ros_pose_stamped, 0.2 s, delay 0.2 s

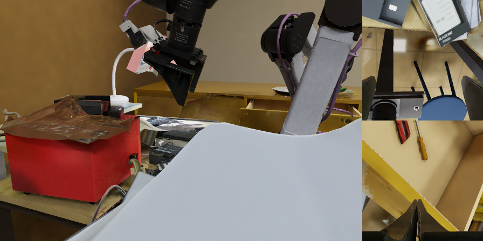R -59 -488 118, 28 -85 -45, -60 -52 61, 0. L 243 171 223, 34 -12 -93, 12 -98 17, 86. Camera 1 770 321, 37 -90 -24, -92 -39 0
right_pose: {position: {x: -0.0593, y: -0.4879, z: 0.1181}, orientation: {x: 0.826, y: -0.211, z: 0.283, w: 0.441}}
right_gripper: {position: 0.0000}
left_pose: {position: {x: 0.2429, y: 0.1710, z: 0.2233}, orientation: {x: 0.980, y: 0.074, z: 0.169, w: 0.073}}
left_gripper: {position: 0.0860}

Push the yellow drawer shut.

right_pose: {position: {x: -0.0795, y: -0.4791, z: 0.0359}, orientation: {x: 0.826, y: -0.196, z: 0.269, w: 0.455}}
left_pose: {position: {x: 0.2428, y: 0.1710, z: 0.2233}, orientation: {x: 0.980, y: 0.074, z: 0.170, w: 0.073}}
left_gripper: {position: 0.0869}
